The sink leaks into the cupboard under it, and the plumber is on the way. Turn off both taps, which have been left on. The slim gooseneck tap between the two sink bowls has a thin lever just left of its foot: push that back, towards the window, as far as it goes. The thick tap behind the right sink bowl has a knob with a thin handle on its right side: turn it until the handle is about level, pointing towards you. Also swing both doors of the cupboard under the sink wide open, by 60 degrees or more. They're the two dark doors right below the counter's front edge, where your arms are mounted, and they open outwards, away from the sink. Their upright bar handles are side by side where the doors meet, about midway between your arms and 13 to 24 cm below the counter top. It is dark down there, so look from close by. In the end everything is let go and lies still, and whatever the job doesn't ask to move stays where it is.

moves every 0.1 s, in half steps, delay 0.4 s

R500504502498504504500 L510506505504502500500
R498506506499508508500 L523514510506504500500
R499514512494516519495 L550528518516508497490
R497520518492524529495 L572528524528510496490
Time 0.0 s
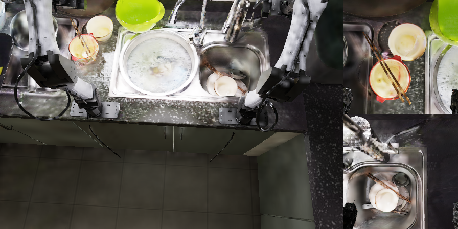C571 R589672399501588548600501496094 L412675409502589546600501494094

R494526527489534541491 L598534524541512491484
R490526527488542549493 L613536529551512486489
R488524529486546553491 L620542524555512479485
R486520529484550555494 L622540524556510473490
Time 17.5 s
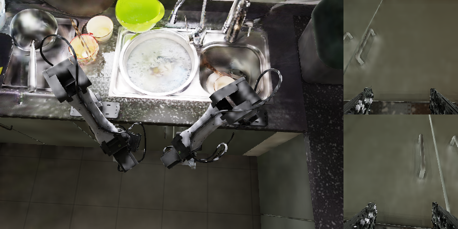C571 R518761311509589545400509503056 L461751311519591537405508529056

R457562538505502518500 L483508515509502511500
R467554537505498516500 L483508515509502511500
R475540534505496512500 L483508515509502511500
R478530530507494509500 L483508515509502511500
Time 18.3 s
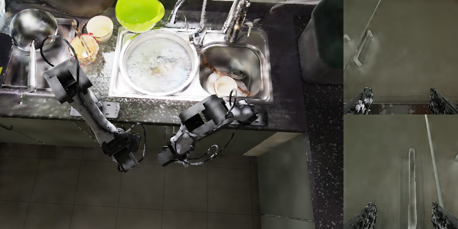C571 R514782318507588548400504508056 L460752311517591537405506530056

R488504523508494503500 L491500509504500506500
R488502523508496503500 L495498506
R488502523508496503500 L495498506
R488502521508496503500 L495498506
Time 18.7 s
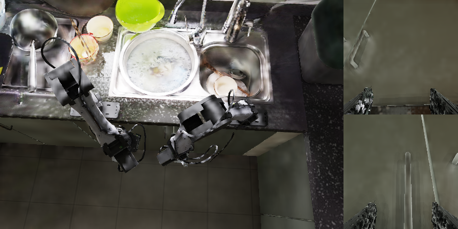C571 R513783317506588547400503507056 L459753312514591540405502530056

R488502521508496503500 L495498506
R488502521508496503500 L495498506
R488502521508496503500 L497498506
R488502521508496503500 L496498504
R490502519508496503500
R493502513506496502500
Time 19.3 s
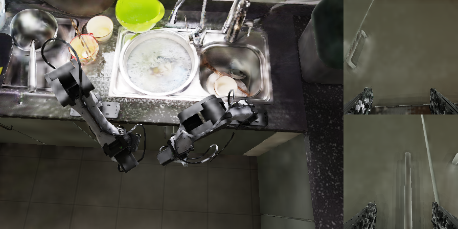C571 R513783318506588547400503507056 L458753312514591540405501530056

R495500506
R496500504
hold
hold
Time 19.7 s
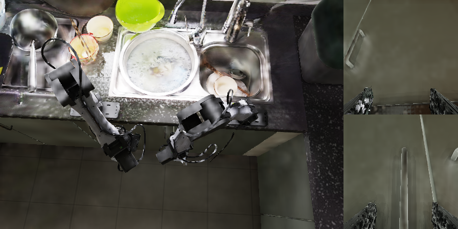C571 R512783320504587550400502506056 L458753312513590541405500530056

R501510510502500502487 L502502500
R501520518500500502487 L504504500
R506524522500500500464 L506508500
R504522522500500500471 L510514499500502500500
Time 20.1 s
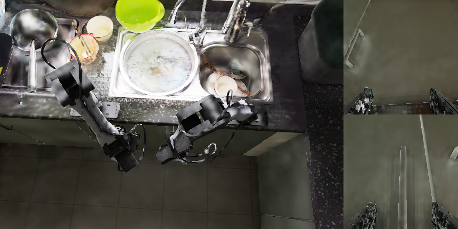C571 R511783320504586550400502505056 L458753312513590541405500530056

R499514510500498502471 L514518497500504498500
R496508502500498504485 L518522495
R502504500500498500494 L522522494498504494500
R502504500500498500493 L525524492496504494500
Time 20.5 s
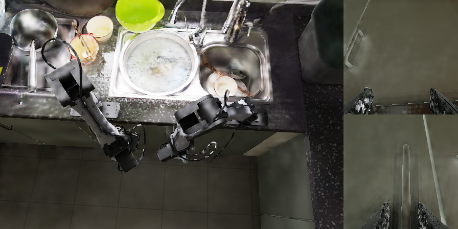C571 R513786323505586551400503506016 L458753313512590542405498531056

R501504486500494500493 L525524492496504494500
R502504470500490500493 L528524494495504492500
R502504432500480500493 L530524494497504492500
R505504393500470500493 L532524493497504490500
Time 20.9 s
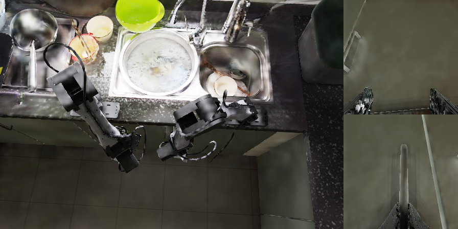C571 R512787324504586551400501506008 L458756313511590543406496533056

R513504362500462500493 L550524492499500490500
R520504350498462498493 L567526488499498488500
R530504353498464498493 L599530490501492486500
R536506357498464498493 L627532484501490482500
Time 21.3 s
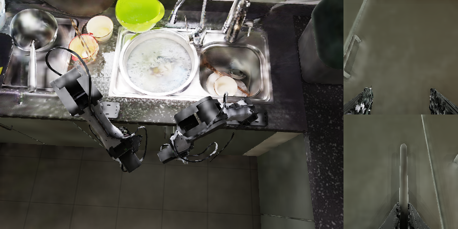C571 R512787317500586551400501498008 L459760313510590543406494534056

R547506360498464496493 L642536490501488482500
R553506361498464496493 L643540502503488482500
R561506363498464496493 L624544516505488484500
R567506366498464496493 L610548525505488486500
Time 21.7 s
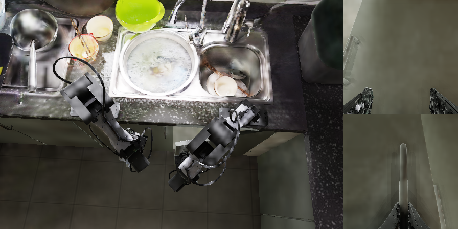C571 R515787294488585550403500476008 L467765314506589545404492529056

R572506376498466496493 L583552531505488486495
R575508385500468496493 L567556533505486486495
R561508413500476496493 L551556534505486486494
R549508436500482496493 L547558532505484484500
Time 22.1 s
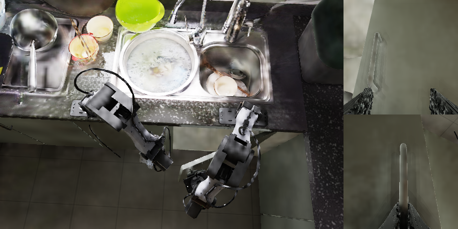C571 R524787272477585547411500455008 L483773316503588547402493519056

R529508467498492496531 L546544524505486484468
R515508487500498496531 L538534523505488484470
R513498489498500496522 L526520518505492488465
R515484483496500494500 L509512517505492494480
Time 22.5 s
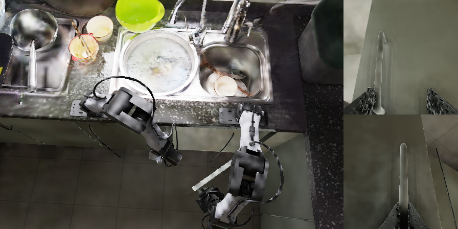C571 R534787256469585542420500440008 L487782321499588548401492511049

R522454470491500491500 L497508516506494500493
R529426461487502489500 L497510516506494500493
R537388457481502484500 L496510500506498500493
R540352455474502480500 L495510482506502500493
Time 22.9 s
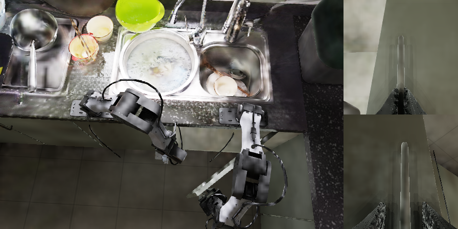C571 R535787256469585542420501439038 L492785322503588548400499508008

R544334474468500477484 L487510443506514500493
R549334508467500471484 L482510407506524500493
R540358549471498466480 L470510376504532500493
R528378568469498462488 L463510367504534500493
